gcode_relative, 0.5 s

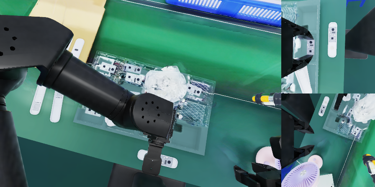R 215 -222 134, 16 7 -98, 37 -93 0, 49. L 262 64 20, 0 0 -100, -1 100 0, 64. Camera 210 111 692, 27 6 -96, 25 -97 1

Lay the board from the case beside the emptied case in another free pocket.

T1 G91 G1 X0.0 Y0.0 Z0.0 A0.0 B0.0 C0.0 S49.1
T2 G91 G1 X0.5 Y0.4 Z-5.0 A0.0 B0.1 C0.0 S79.4
